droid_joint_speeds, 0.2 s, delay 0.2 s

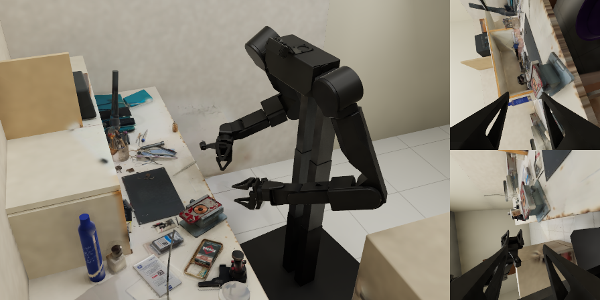R joints 31 6 -18 -95 -90 17 68, 305 -194 126, 56 79 -26, -15 -22 -96, 59. L joints -13 -23 -47 96 -92 6 -4, 352 -6 123, 68 -70 -22, -4 26 -96, 56. Torso joints 0. Base. Camera 1071 1166 1261, -41 -72 -56, -87 50 0

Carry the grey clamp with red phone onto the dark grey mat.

[0.00, 0.00, 0.00, 0.00, 0.00, 0.00, 0.00, 0.41, 0.00, 0.00, 0.00, 0.00, 0.00, 0.00, 0.00, 0.45, 0.000, 0.048, 0.013, 0.01]
